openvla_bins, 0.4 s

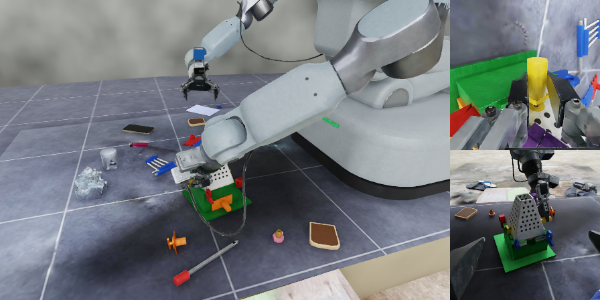R -84 -177 1004, 13 71 -69, -98 1 -17, 101. L -103 98 843, -35 41 84, -39 -88 27, 18. Camera 584, 0 -88 -48

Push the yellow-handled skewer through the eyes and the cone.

128 128 128 128 128 128 255 127 128 127 128 127 128 83
